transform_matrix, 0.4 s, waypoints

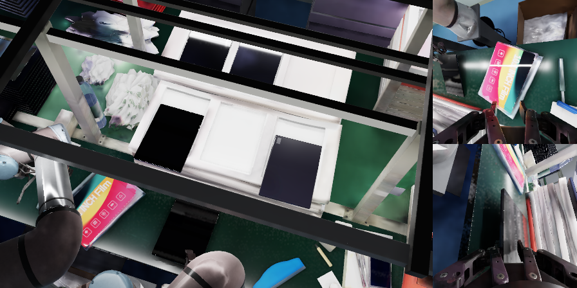R 189 113 46, 76 33 -56, 59 -1 81, 37. L 305 581 183, 8 -42 -90, 0 91 -42, 47. Camera -91 -73 1493, 44 14 -89, 30 -95 0
right matrix: -0.260 0.592 0.763 0.189 0.943 -0.013 0.331 0.113 0.206 0.806 -0.555 0.046; gripper: 0.037
left matrix: -0.996 0.001 0.084 0.305 -0.034 0.908 -0.419 0.581 -0.076 -0.420 -0.904 0.183; gripper: 0.047

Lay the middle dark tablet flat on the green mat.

right matrix: -0.257 0.602 0.756 0.149 0.945 -0.006 0.327 0.096 0.201 0.799 -0.567 0.037; gripper: 0.039
left matrix: -0.996 0.001 0.084 0.305 -0.034 0.908 -0.418 0.581 -0.077 -0.419 -0.905 0.183; gripper: 0.046
